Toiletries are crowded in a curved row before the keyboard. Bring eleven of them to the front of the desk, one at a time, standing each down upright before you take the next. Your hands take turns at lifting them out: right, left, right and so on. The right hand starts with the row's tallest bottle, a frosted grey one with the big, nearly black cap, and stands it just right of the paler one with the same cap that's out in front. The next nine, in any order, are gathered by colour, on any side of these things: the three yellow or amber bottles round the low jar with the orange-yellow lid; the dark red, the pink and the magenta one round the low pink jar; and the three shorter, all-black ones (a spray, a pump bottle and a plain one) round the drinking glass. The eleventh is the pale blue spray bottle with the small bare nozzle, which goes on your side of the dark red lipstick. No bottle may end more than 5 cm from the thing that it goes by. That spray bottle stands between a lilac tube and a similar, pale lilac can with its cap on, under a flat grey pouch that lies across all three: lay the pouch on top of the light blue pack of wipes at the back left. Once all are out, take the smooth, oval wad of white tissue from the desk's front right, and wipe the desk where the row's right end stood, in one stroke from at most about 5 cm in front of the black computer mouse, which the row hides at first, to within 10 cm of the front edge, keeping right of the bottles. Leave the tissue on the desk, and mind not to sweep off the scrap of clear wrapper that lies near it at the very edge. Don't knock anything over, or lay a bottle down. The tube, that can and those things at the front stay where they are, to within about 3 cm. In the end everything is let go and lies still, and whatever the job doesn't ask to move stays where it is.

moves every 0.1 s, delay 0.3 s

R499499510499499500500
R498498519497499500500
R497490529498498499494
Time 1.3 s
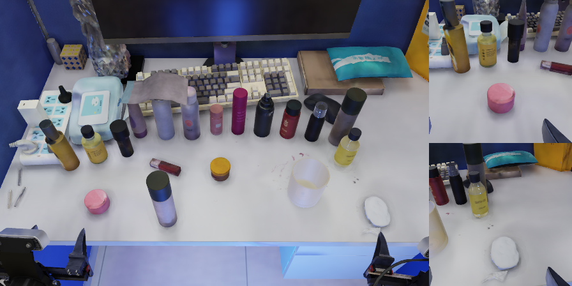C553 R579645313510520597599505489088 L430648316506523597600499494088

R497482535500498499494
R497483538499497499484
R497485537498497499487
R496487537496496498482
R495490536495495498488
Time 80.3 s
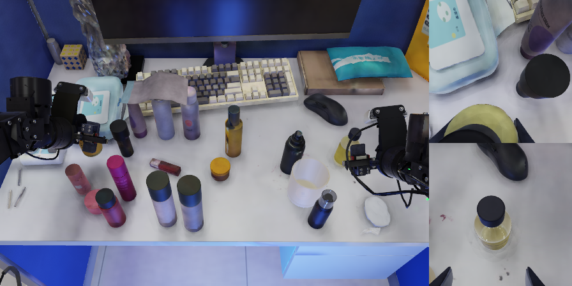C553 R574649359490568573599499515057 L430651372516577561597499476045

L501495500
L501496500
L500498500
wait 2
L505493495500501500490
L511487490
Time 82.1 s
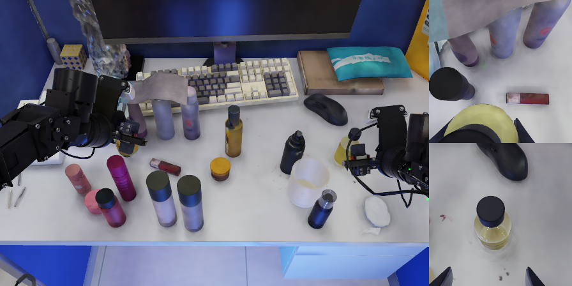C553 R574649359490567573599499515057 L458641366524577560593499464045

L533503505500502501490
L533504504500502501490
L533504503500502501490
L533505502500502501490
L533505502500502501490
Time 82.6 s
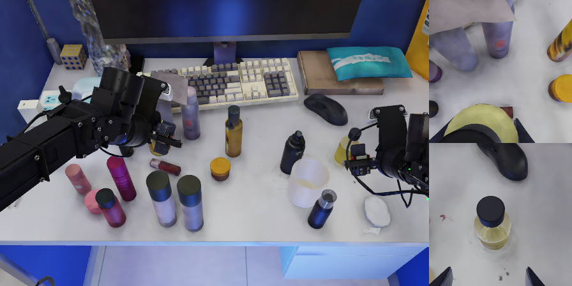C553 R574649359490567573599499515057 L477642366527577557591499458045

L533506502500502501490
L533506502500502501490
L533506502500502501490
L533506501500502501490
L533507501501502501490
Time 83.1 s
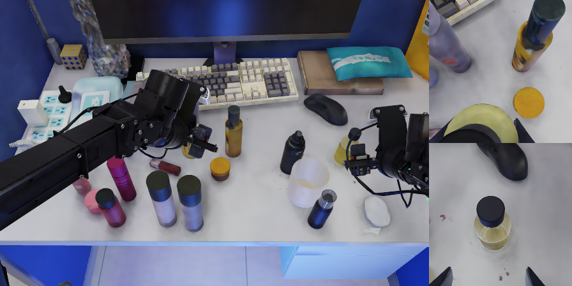C553 R574649359490567573599499515057 L493644365531577555588499452045

L532508501501502501490
L532509502500502501490
L533509502
L529513502500501501490
L526517502
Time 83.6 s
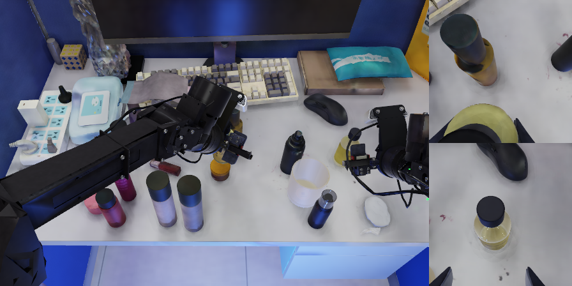C553 R574649359490567573599499515057 L510647364535577553584499447045

L516524504501501501490
L508529505
L502530506
L500531505
L499523505
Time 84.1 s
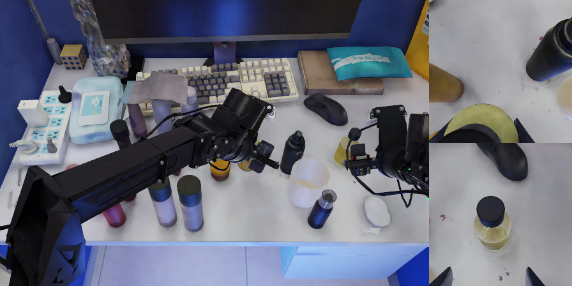C553 R574649359490567573599499515057 L521657364536578552583499444045

L499517505
L499508504
L499504504
L499503503501500501516
L499503503501500501516
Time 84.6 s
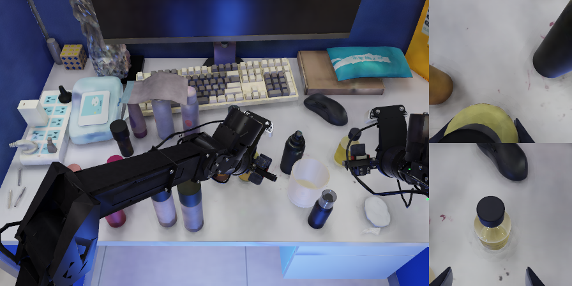C553 R574649359490567573599499515057 L521665364536577552583499444045

L499502503501500501514
L498503502
L496497498
L494490494
L491481490
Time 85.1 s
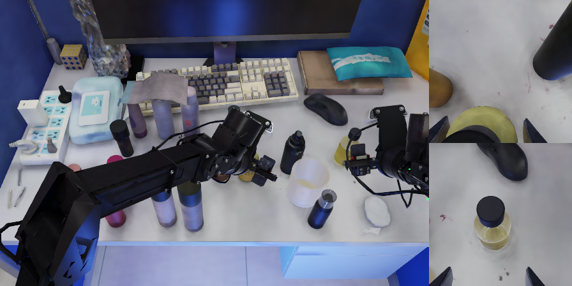C553 R574649359490567573599499515057 L521665365537577553583499444060

L490473487
L491474487
L493479487
L495490491
L497497495
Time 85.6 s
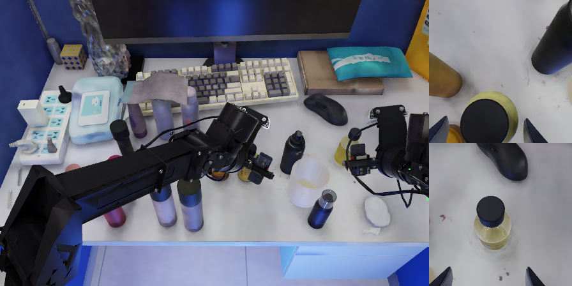C553 R574649359490567573599499515057 L518657361537576553583499444060

L497501497
L498501497
L498500498
L498499498
L499499498
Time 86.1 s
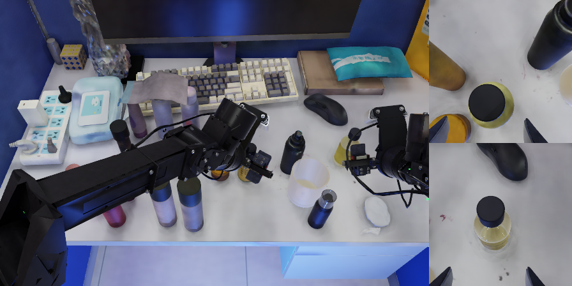C553 R574649359490567573599499515057 L517654360536577553582500443060

hold
hold
hold
hold
R499507507 L493494498500499500500
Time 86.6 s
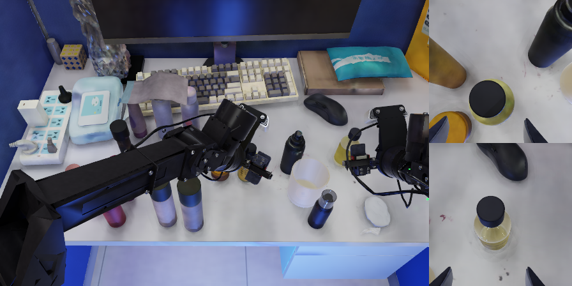C553 R574649360490567573599499515057 L516654359536577553583500444060

R497513515 L487488496500498500500
R495520522 L478481496500496500500
R494521526 L473478496499494501500
R496520525 L469481497498493501500
R496518523 L467484498498493501500
R497513517 L465489501498493501500
R498509512 L464492503498492502500
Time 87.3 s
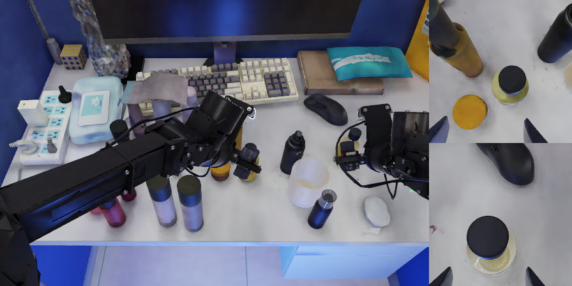C553 R572659369489568572599499516057 L507645357532577555586500449060

R499504507501501499460 L464495505498492502500
R500501503501501499460 L464497505498492501500
R500499501500501500460 L463499506498492501500
R500499501500501500460 L464500506497492501500
R499490500500500500460 L468502506497493500500
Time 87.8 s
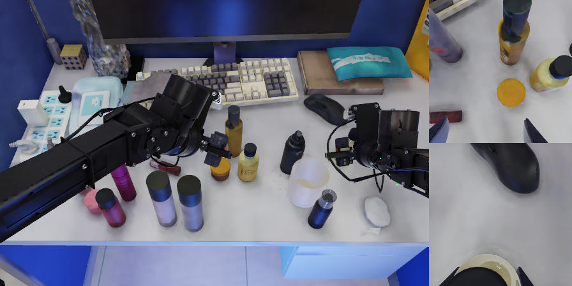C553 R571663374490568573599498516042 L489640360523579557592500462060

R498480498500500500460 L471503505498494500500
R494469494500498500490 L476503504498495500500
R490464493502496500490 L481503504498496500500
R491474494501496500490 L488503502
R491481493500496500490 L491502502499498500500
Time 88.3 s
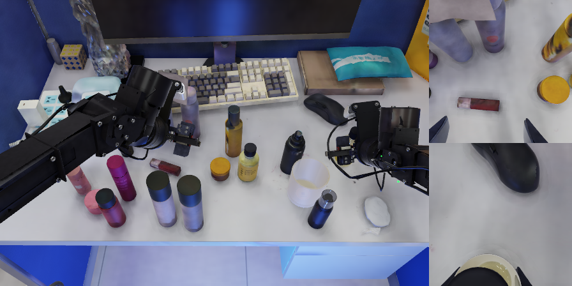C553 R571658373489569572599499516042 L475640363516580557596501472060

R491483492500496500490 L492502501
R490481493501496500490 L492502501499499500500
R492483496502496500490 L494502501
R493487496501497500490 L495502501499499499500
R494488496 L496502501
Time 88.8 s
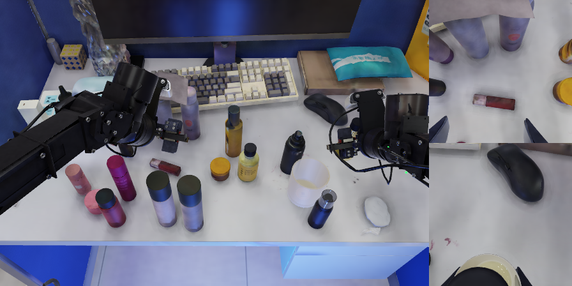C553 R567649370486568571598499521042 L469640364513581557597501476060

R493488496501498500490 L496502501
R494488497501497500490 L497502501
R495488497501497500490 L497502501499500500500
R495489497 L497501501
R496491498 L498501501
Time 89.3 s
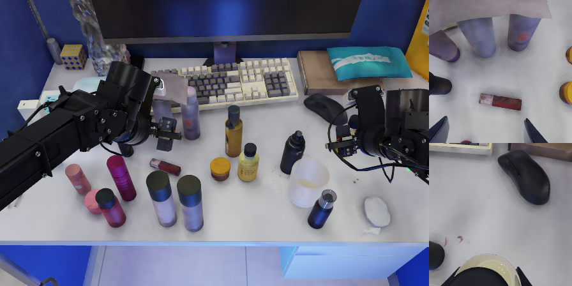C553 R565646368484569571597499523042 L467640365512581557598501478060

R497493500
R498494500
R498494500
R498494500
R498494500
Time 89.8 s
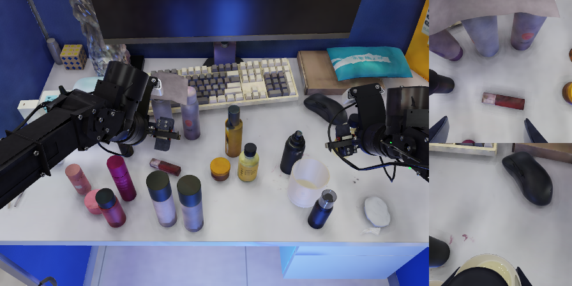C553 R564645367483569570597499524042 L466641365512582557598501478060

R498495500
R499497500
hold
hold
hold
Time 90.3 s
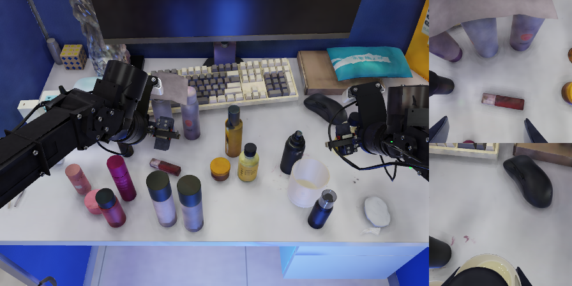C553 R564643367483568571597498525041 L466640365512582557598500478060

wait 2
R494493496500498500490
R488486491500496500490 L500500500
R479480485501493501490
R475479482500492501490
R472485480499491500490
R471489480499491500490
R469494481499491500490
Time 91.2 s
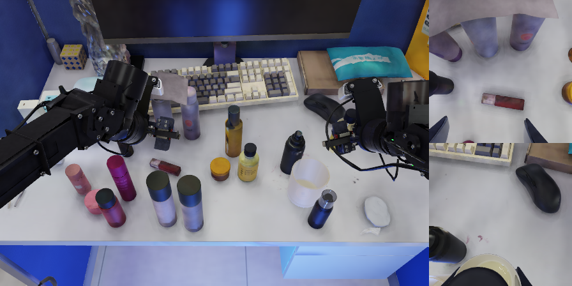C553 R557636363477567571595499532041 L466641365512582556597500478060

R467498481499491500490
R466505482498491499490
R466508483498491499490
R467511485499492499490
R468512487500492499490
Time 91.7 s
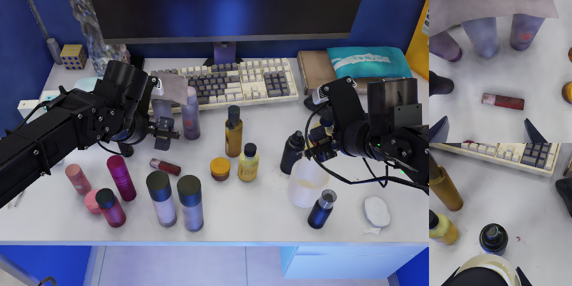C553 R541631354466567566588499547041 L466641365512582556597500478060

R468513491500492500490
R468515493500492500490
R467520493500492500490
R467522493500493499490
R468523495500493499490
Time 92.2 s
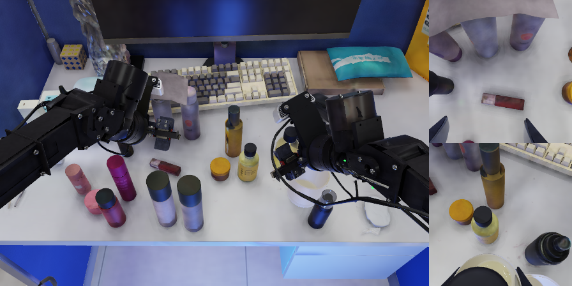C553 R524635347456567560580499560041 L466641365512582556597500478060

R470523496500494500490
R471526496500494500490
R471526497500494500490
R473529498500495500490
R475531498501495500490
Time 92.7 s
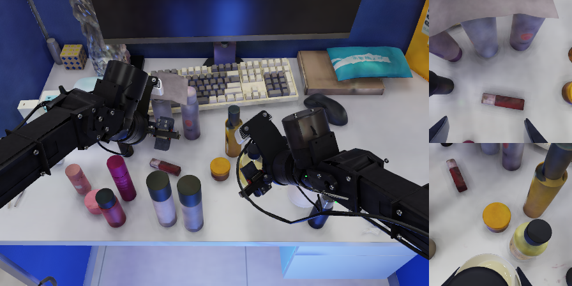C553 R509645343449568553571499570041 L466641365512582556597500478060

R483533499
R490533500
R496526502
R499520502
R500511502 L492500502500499500500
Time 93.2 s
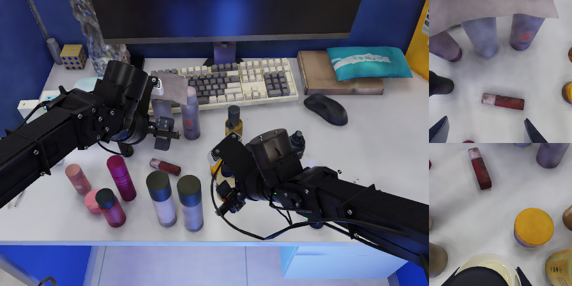C553 R499658341445568549565499576041 L466641365512582556597500478060

R501507501 L483501504500498500500
R501505501499501499517 L475502505499496500500
R501505501499501499517 L471503505499495500500
R502505500499501499513 L473503504499495500500
R503507499 L476502503499495500500
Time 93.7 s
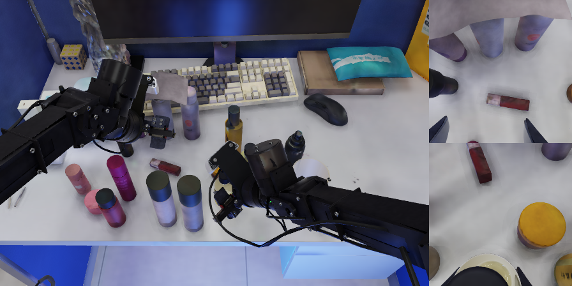C553 R498662342444567549565498576042 L461641367511582556598500481060

R505500496 L480501502499496500500
R508492495 L482501502499497500500
R509485493 L486501501
R509483493 L490501501500499500500
R509487493 L493500501
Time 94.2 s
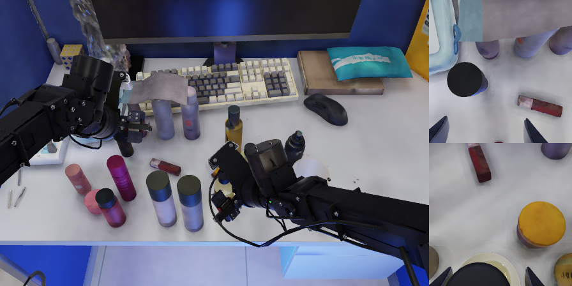C553 R499661341445567549566498575056 L449642369506583555599500489060

R508491494 L495500501500499500500
R506493494 L496501500
R504493494 L496501500
R504494495 L496500501
R504494495 L496501501
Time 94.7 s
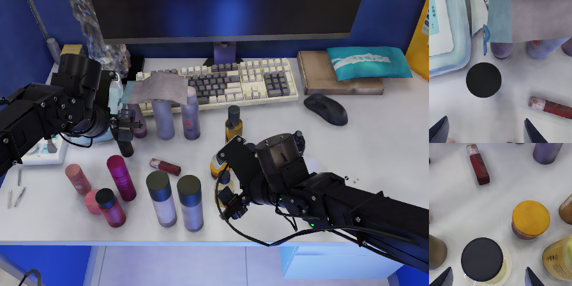C553 R502655339445567550567498575056 L445642370505583555600500490060

R504493495 L496501500
R503494496 L497501500500499500500
R503498497 L499501500
R502500498
R501499498
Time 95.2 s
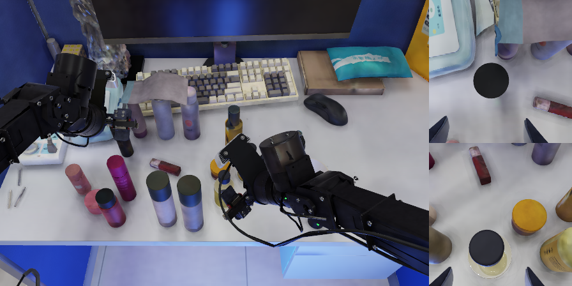C553 R503652338445567550567498575056 L443643370505583555600500491060

R501499498
R501499498
hold
hold
hold
